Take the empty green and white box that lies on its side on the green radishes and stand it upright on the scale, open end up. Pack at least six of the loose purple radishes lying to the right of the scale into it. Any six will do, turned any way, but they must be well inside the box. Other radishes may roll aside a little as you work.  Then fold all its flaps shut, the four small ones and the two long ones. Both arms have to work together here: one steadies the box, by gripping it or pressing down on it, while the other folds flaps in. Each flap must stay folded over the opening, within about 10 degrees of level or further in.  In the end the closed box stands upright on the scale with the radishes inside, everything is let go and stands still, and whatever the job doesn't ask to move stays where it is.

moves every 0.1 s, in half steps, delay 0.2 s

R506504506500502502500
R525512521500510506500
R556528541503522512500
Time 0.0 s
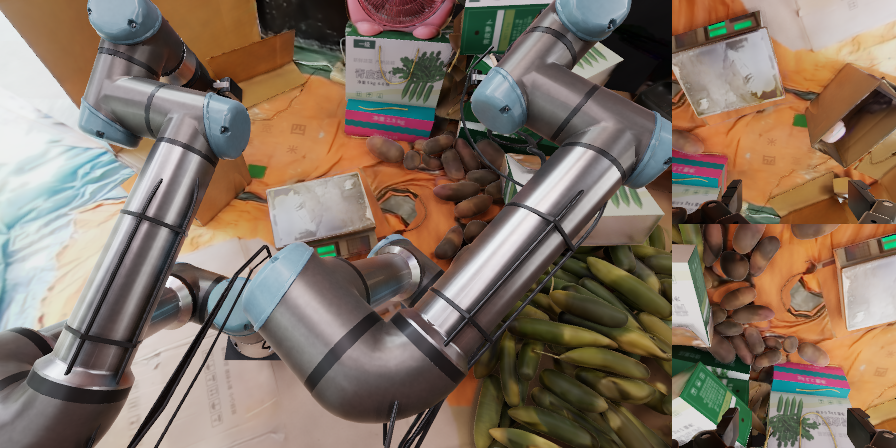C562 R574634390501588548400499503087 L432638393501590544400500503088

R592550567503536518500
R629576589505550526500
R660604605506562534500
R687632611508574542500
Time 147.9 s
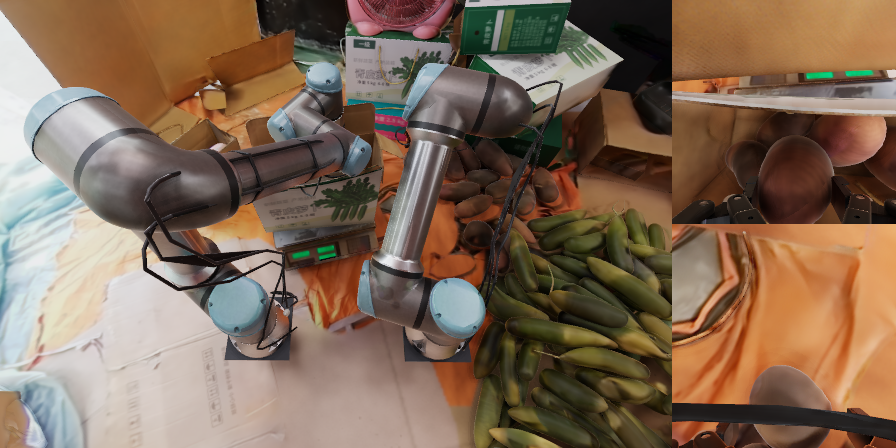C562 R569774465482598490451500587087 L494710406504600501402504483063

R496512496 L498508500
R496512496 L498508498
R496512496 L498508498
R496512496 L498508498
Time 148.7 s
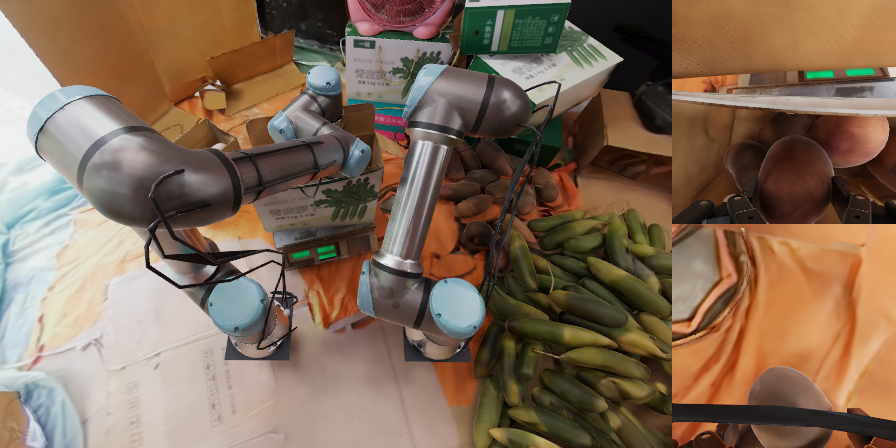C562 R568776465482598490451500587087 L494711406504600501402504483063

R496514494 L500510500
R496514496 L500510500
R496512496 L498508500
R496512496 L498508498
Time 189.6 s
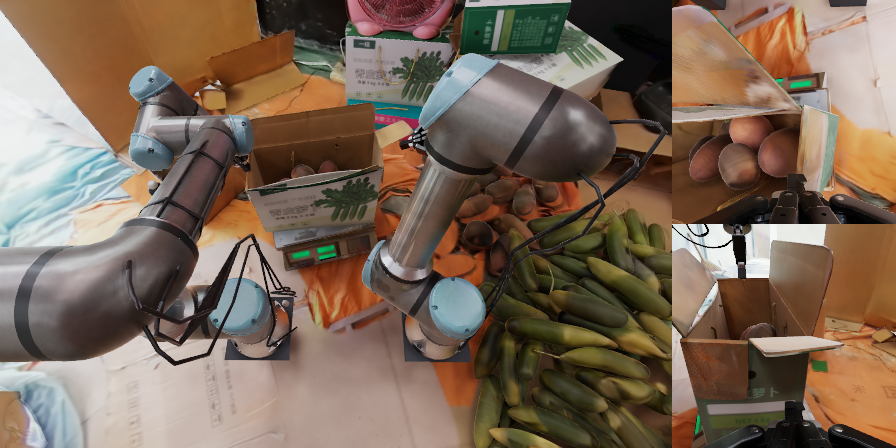C562 R542703418410544504504500600000 L437691393538592506409538485000

R484538471
R484538471
R484536473
R482530469
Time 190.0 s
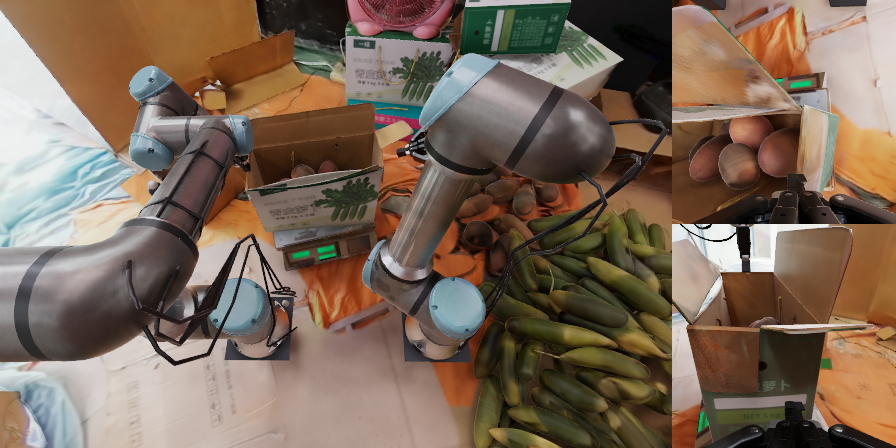C562 R540707415410544504504500600000 L437691393538592506409538485000

R478526467
R476522463
R474520463
R476518463
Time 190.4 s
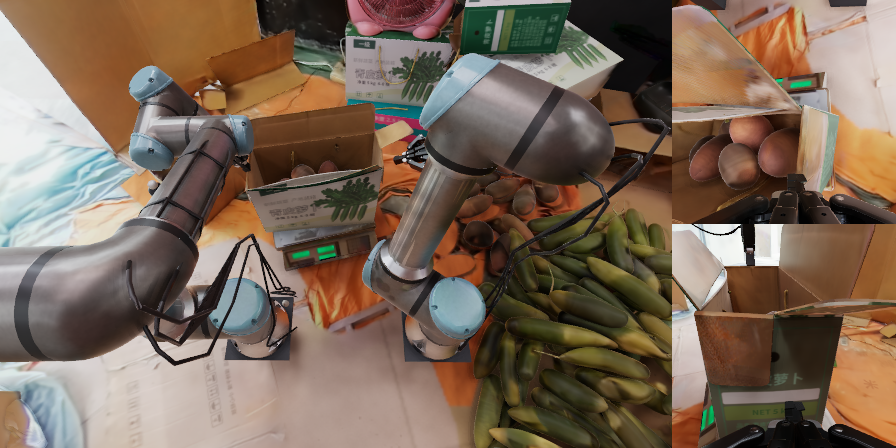C562 R538711411410544504504500600000 L437691393538592506409538485000

R478514469
R480514471
R482512473
R483512475
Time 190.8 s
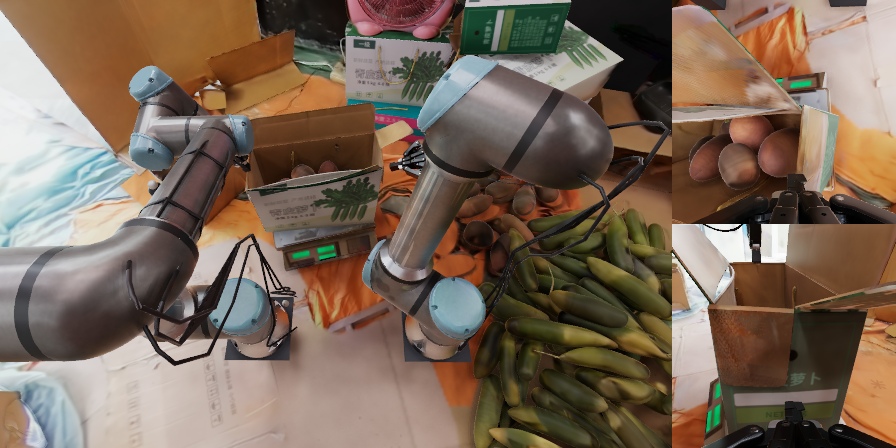C562 R535713407410544504504500600000 L437691393538592506409538485000

R485510477
R485510479
R487508479
R487508481
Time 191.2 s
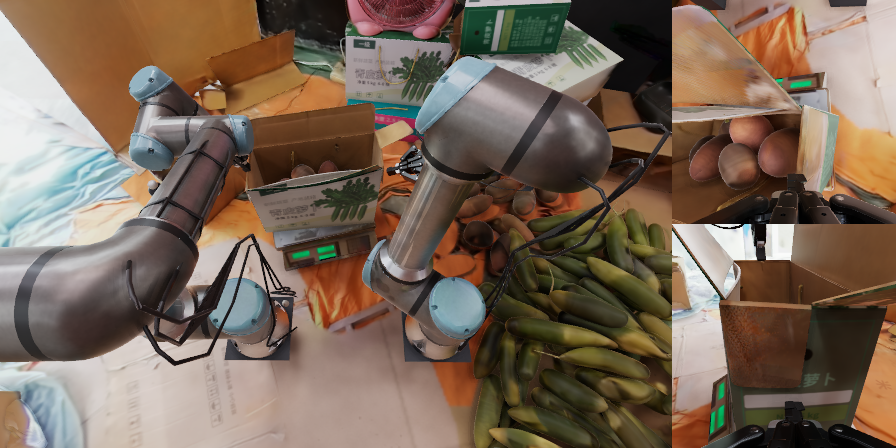C562 R533715404410544504504500600000 L437691393538592506409538485000

R489508483
R489506485
R491506486
R491506488
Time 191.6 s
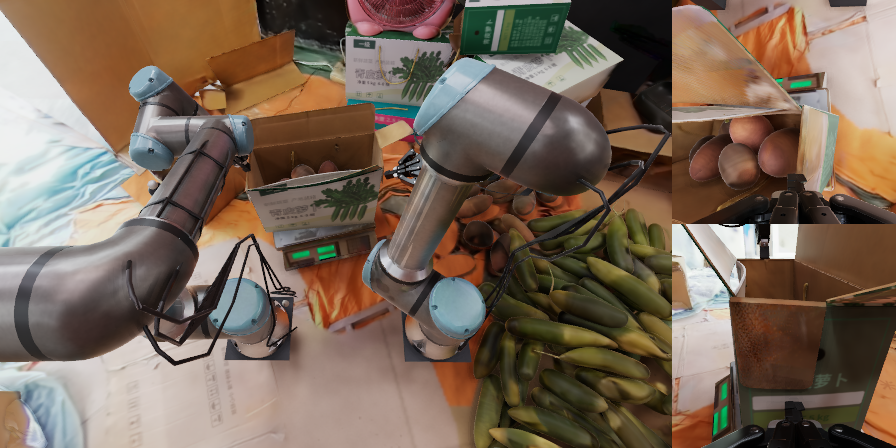C562 R531716402410544504504500600000 L437691393538592506409538485000

R491504488
R493504490
R494502492
R494502494
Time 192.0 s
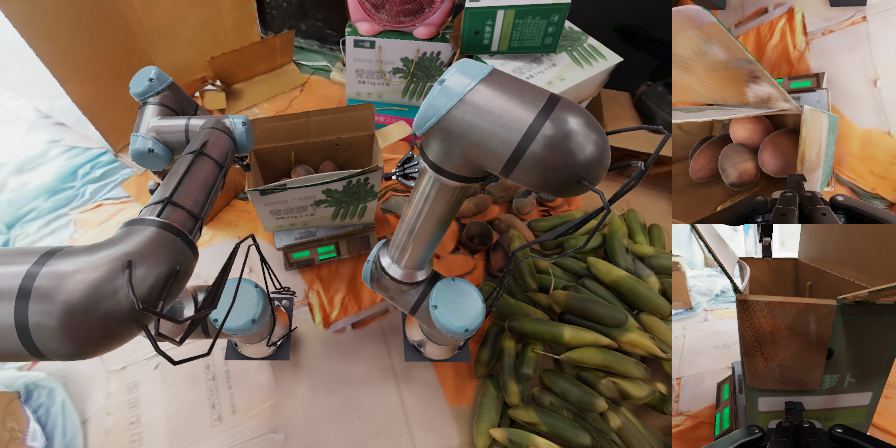C562 R530716400410544504504500600000 L437691393538592506409538485000

R492500496
R492500496
R490498499
R490498499
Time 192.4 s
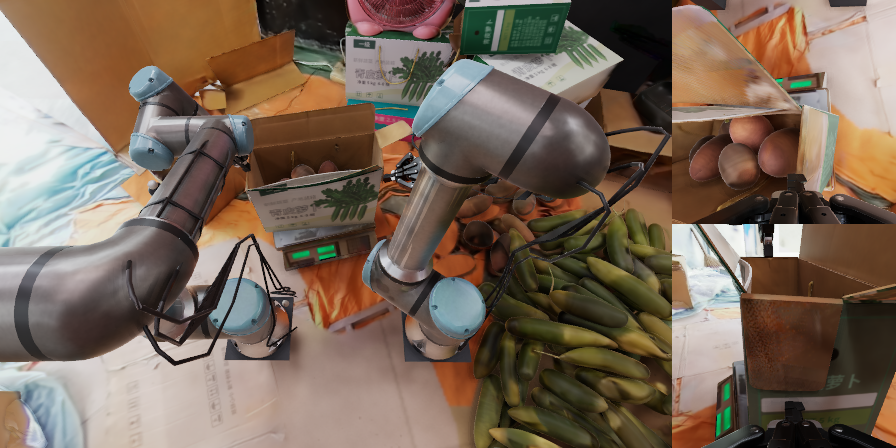C562 R530717400410544504504500600000 L437691393538592506409538485000

R490498499
R490498499
R490498499
R490498499
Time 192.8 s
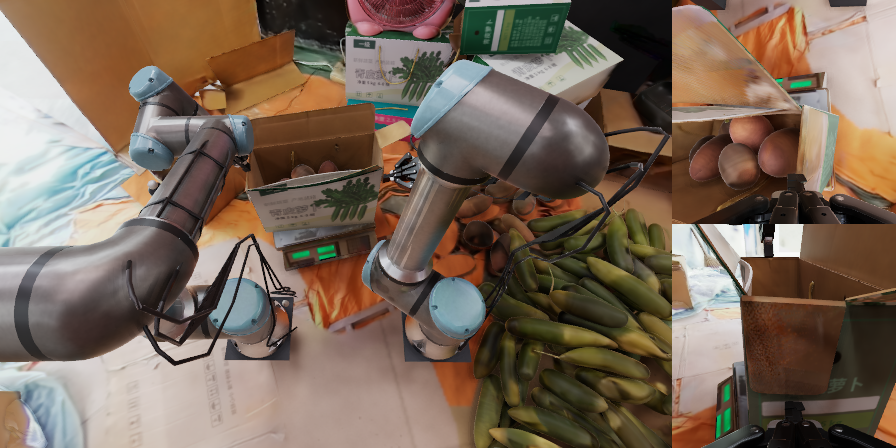C562 R529716400410544504504500600000 L437691393538592506409538485000

R490498499
R492498498
R494498498
R496498498
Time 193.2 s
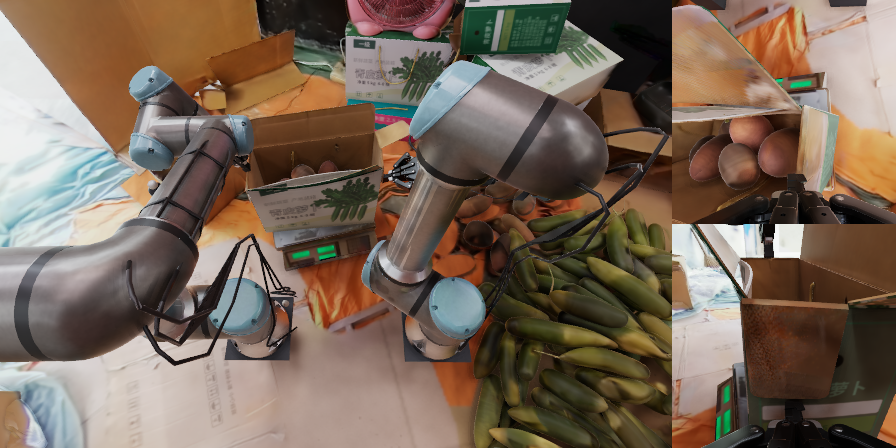C562 R528716399410544504504500600000 L437691393538592506409538485000

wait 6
R500494500
R500488498
R500482498
R500476498
R500480500
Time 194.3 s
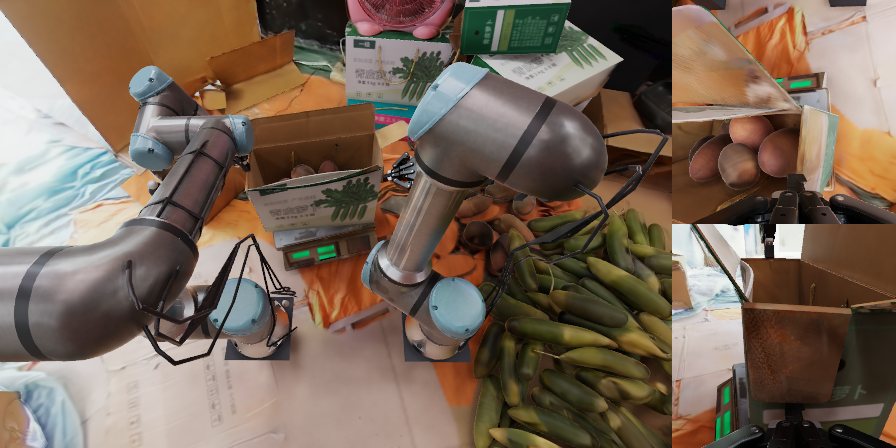C562 R527715399410544504504500600000 L437691393538592506409538485000

R500486500
R512490501
R524490503 L504504500
R530492502 L504504500
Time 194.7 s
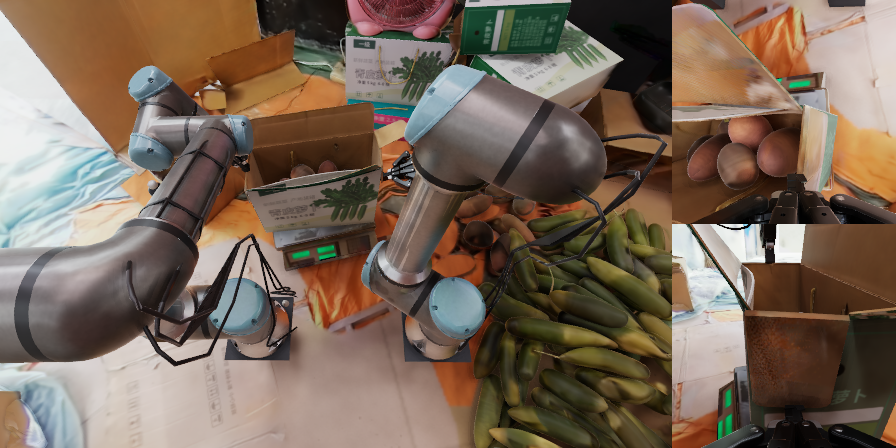C562 R527713399410544503504500600000 L437691393538592506409538485000

R538490504 L504504500
R540488504
R538488504
R540482504
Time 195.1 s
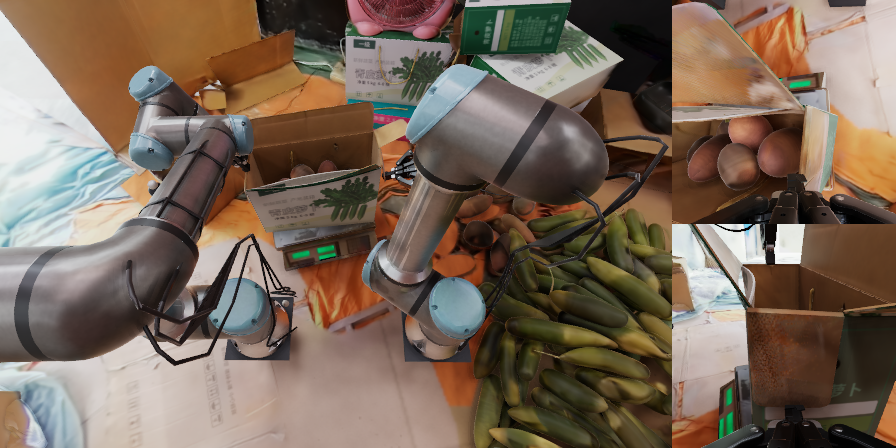C562 R530712399410544503504500600000 L437692393538592506409538485000

R544478503
R546470503
R546464503
R544458503
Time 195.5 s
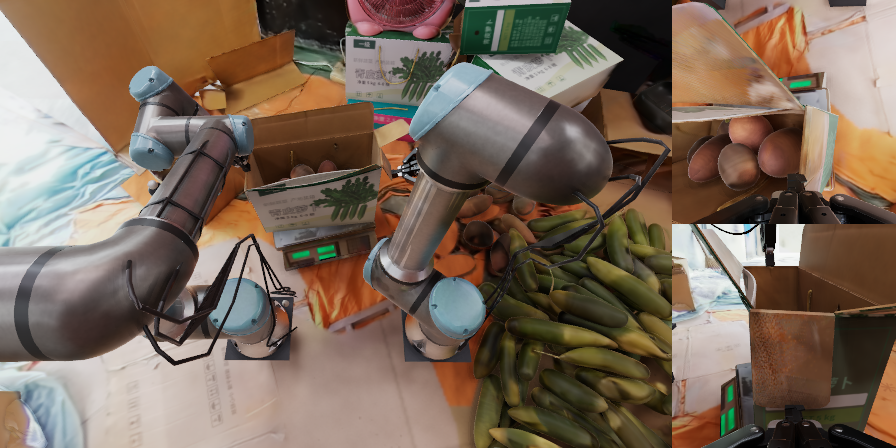C562 R535711399410544504504500600000 L437692393538592506409538485000

R540454504
R530464502
R520476501
R514486501
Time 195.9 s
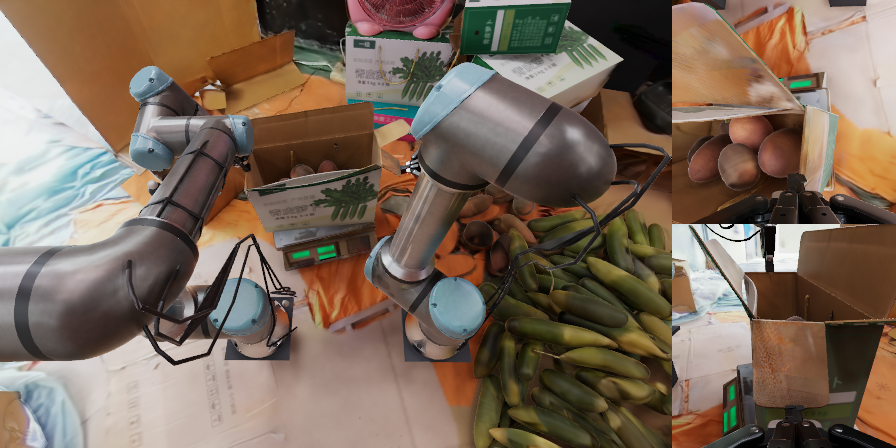C562 R540706400410544504504500600000 L437692393538592506409538485000

R508494502 L496502498
R506496502 L496502498
R504498502 L496502498
R504498500 L496502498
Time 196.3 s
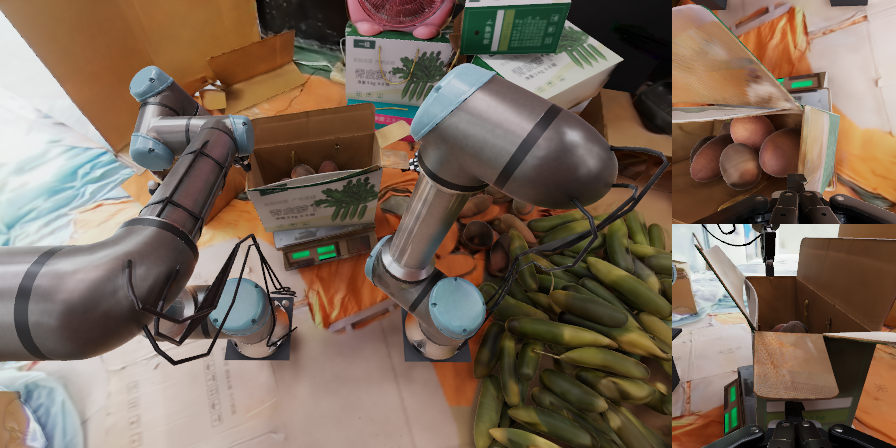C562 R541704400410544504504500600000 L438691393538592506409539485000

L496502498
L496502498
L496502498
L496502498
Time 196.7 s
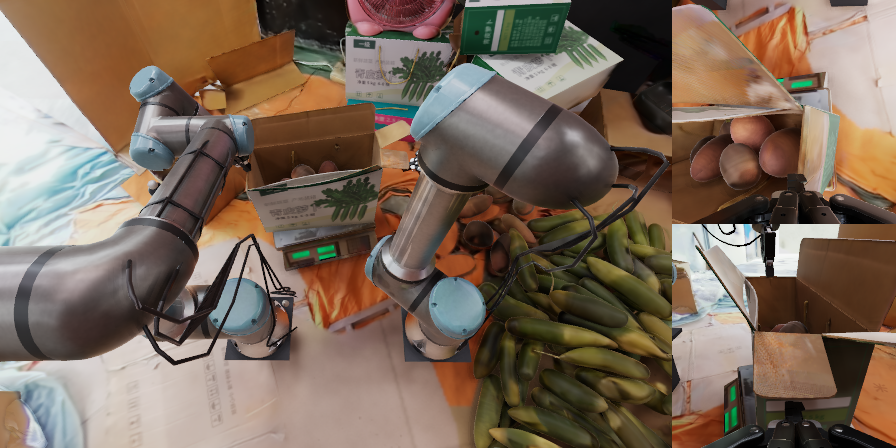C562 R542703400410544504504500600000 L437691393538592506409539485000

L496502498
R506506506500502500540 L496502498
R513510511500502500540 L496502498
R513508523500502500540 L496502498
R514506533500500500539 L496502498
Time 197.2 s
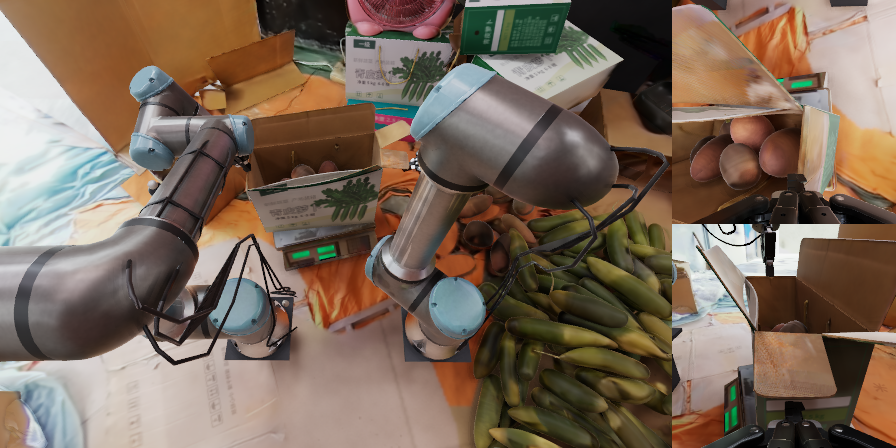C562 R542703400410544504504500600000 L437691393538592506409539485000

R510502541500500500526 L496502498
R509500546500500500511 L496502498
R507498548 L496502498
R507498550 L496502498
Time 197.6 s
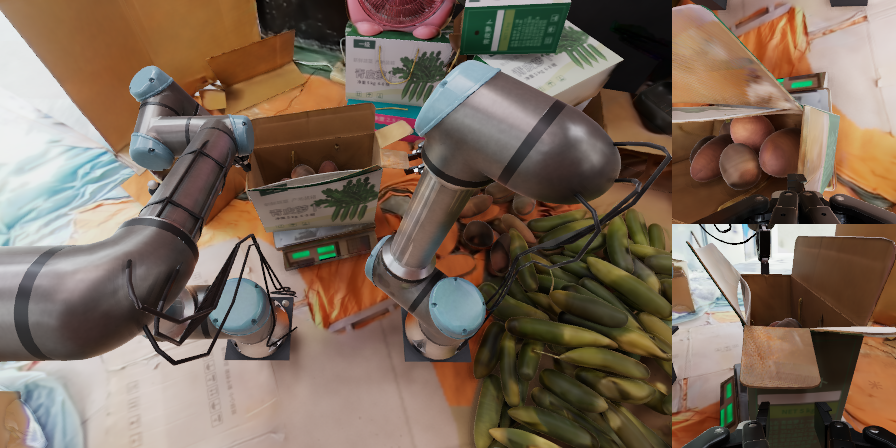C562 R544704403410544504505500600040 L437691393538592506409539485000

R507498550 L496502498
R507498546 L498502498
R492502533 L498502498
R479508519 L498502498
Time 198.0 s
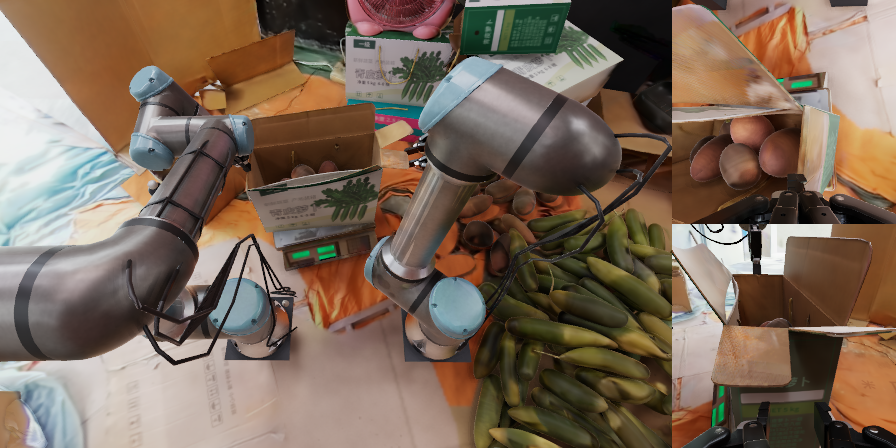C562 R545704409410544504505500600040 L437691393538592506409539485000

R466512508 L496502498
R460514500 L496502498
R454516495 L496502498
R462512494 L496502498
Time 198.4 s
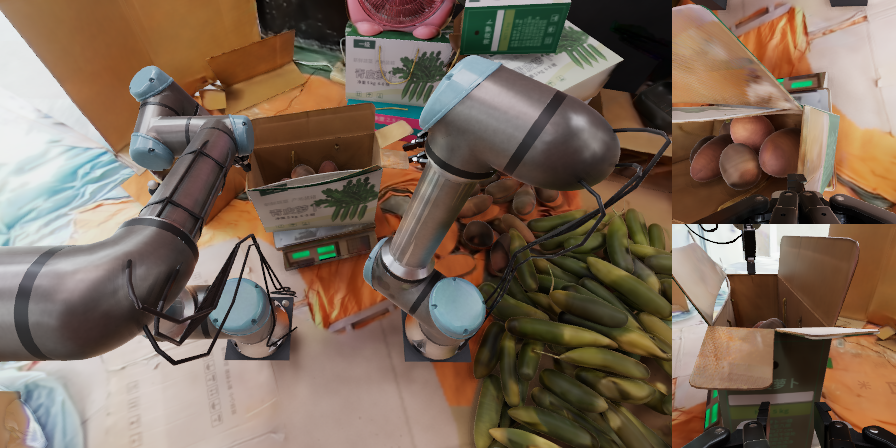C562 R543704412410544504505500600040 L437691393538592506409539485000

R472486496 L498502498
R484462497 L498502498
R488426499500500494500 L498502498
R490398499499500488500 L498502498
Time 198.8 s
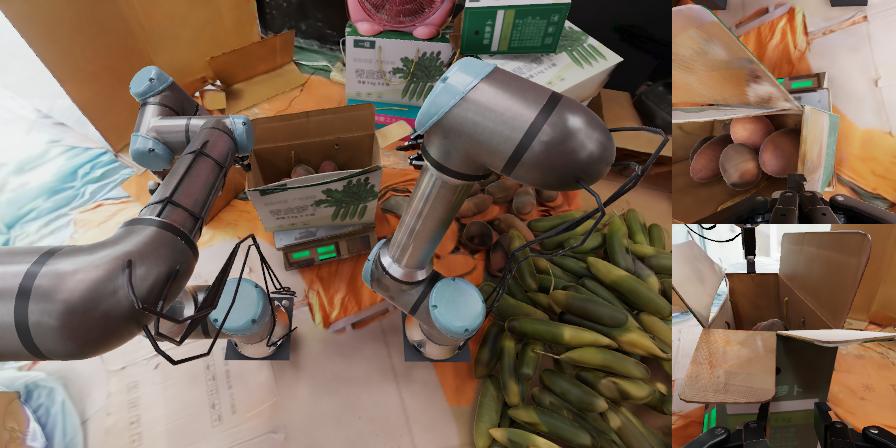C562 R539705411410544504505500600040 L437691393538592506409539485000

R474384497499500480500 L496502498
R455380493499500474500 L496502498
R443396491498500472500 L496502498
R435412490499500474500 L498502498
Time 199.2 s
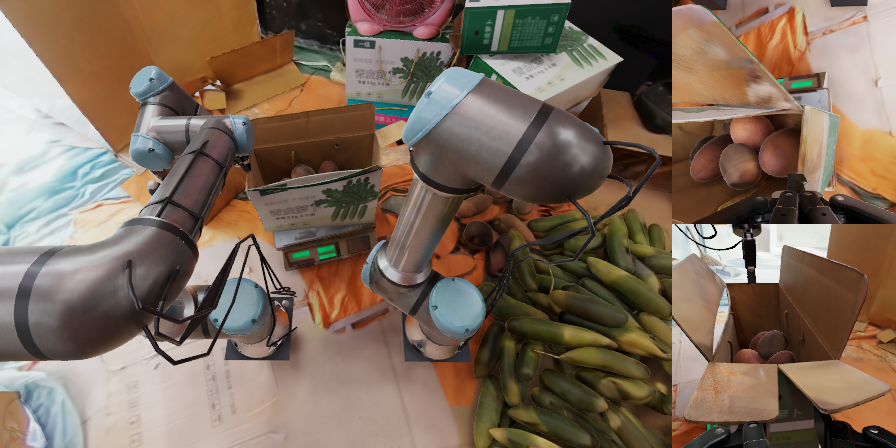C562 R537695411412548504505500600040 L437691393538592506409539485000

R437442490499500480500 L498502498
R439466491497502488500 L498502498
R444486493496502494500 L498502498
R446500493494504498500 L498502498
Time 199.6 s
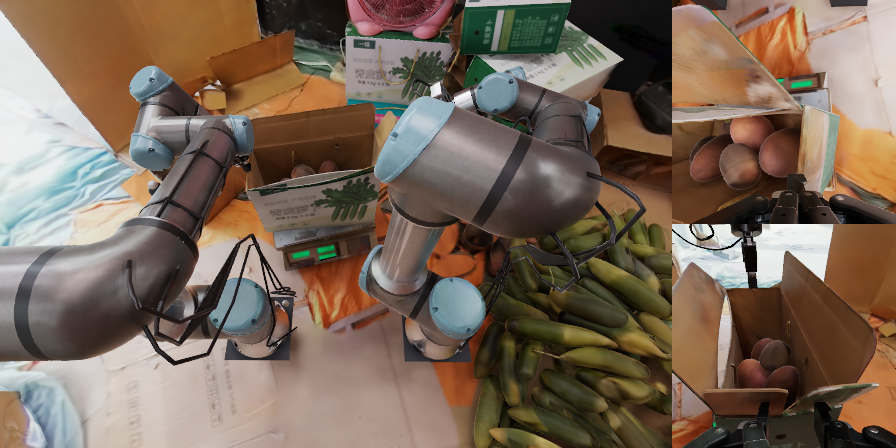C562 R530684410418557504505500600040 L437691393538592506409539485000

R448506495494504500500 L496502498
R448508495494504500500 L496502498
R450510495494504500500 L496502498
R454508495 L498502498
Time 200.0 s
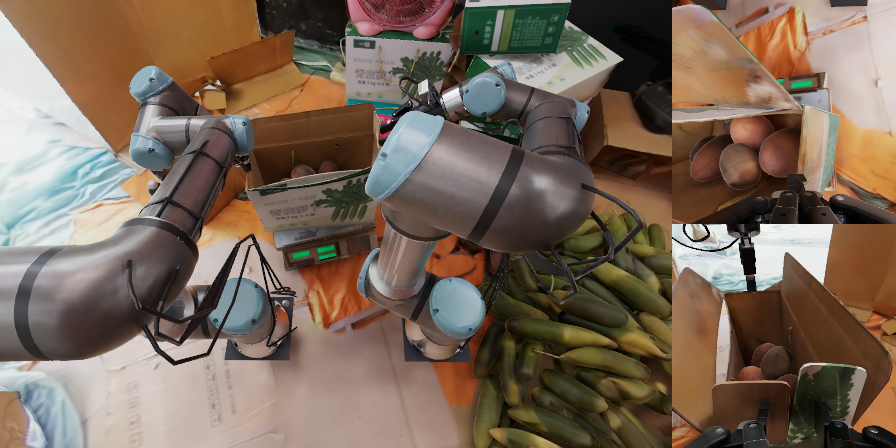C562 R524683409419559504506502600040 L437691393538592506409539485000

R462518494 L498502498
R468526494 L498502498
R472534496 L498502498
R474540495 L498502498
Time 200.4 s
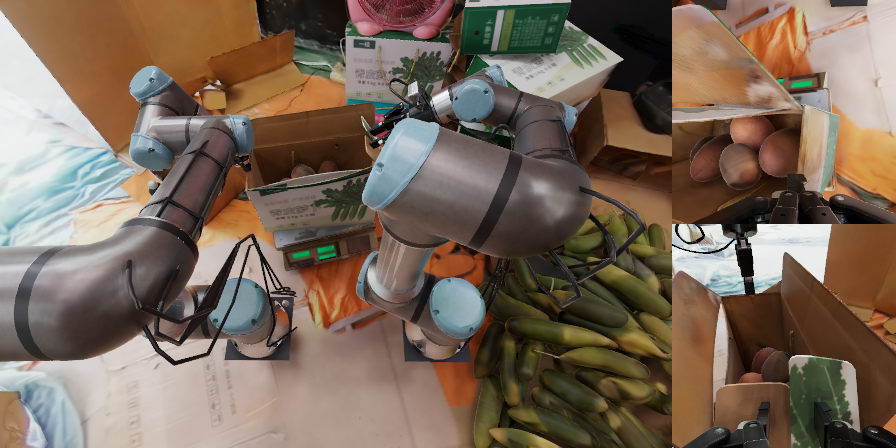C562 R519684409419559504507504600040 L437691393538592506409539485000

R474544495 L498502498
R480536495 L496502498
R480534497 L496502498
R482532497 L496502498
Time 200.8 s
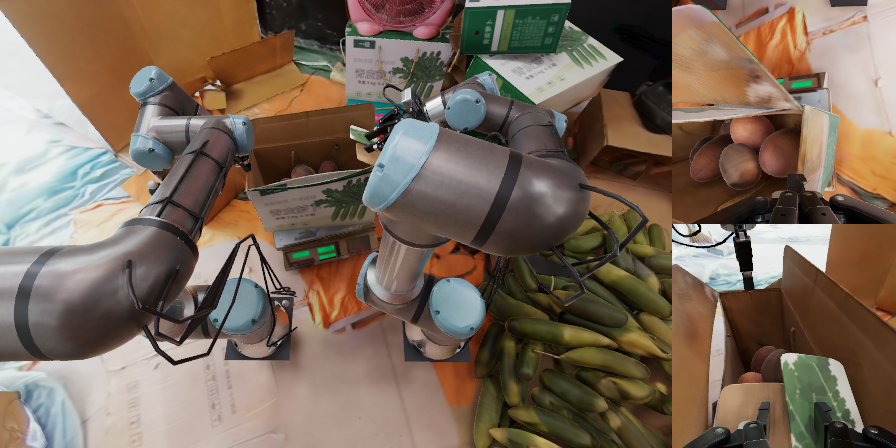C562 R516688408419559504507504600040 L437691393538592506409539485000

R486526497 L498502498
R490518497 L498502498
R518486473504498500460 L498502498
R545456449508494500460 L498502498
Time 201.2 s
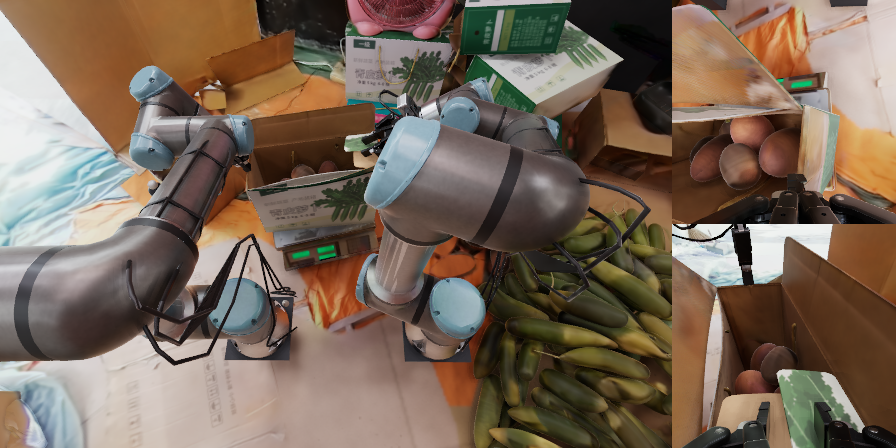C562 R514692408419559504507504600040 L437691393538592506409539485000

R549454443508494500460 L498502498
R545464445506494500490 L498502498
R534478458504496500474 L496502498
R524490467502498500489 L496502498
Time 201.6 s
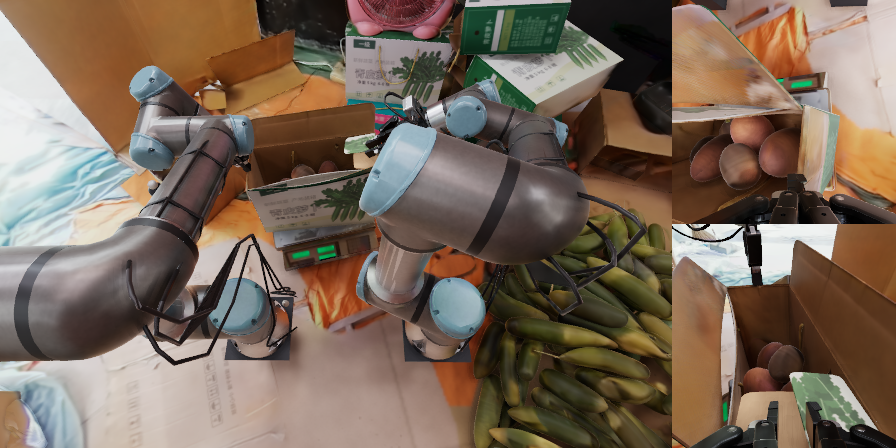C562 R518689404419559504506502600018 L437691393538592506409539485000

R518496473 L496502498
R515500475 L498502498
R513502479 L498502498
R511504481 L498502498
